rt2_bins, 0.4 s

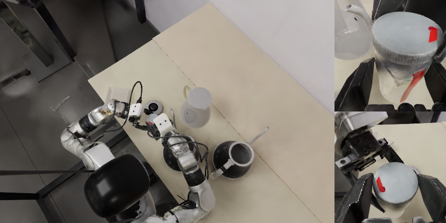R 221 163 175, -1 90 -44, 100 0 -2, 50. L 220 168 132, 59 -71 -38, -76 -65 2, 50. Camera 102 -88 996, 21 29 -94, 81 -59 0

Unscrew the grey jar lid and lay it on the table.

0 129 128 129 129 129 183 228 128 129 127 130 128 94 231
